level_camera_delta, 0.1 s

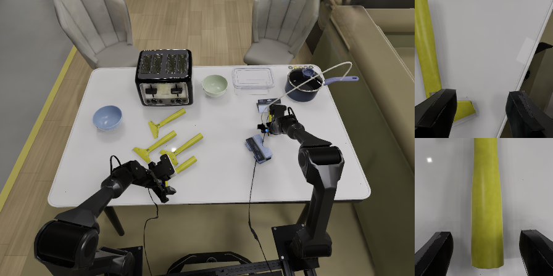R 298 885 609, 4 88 47, 100 0 -8, 56. L -137 825 323, 42 89 17, 42 -2 -91, 39. Camera 906, 0 84 54, 100 0 0

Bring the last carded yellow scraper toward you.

R504493510505498497499 L500500500500500500501
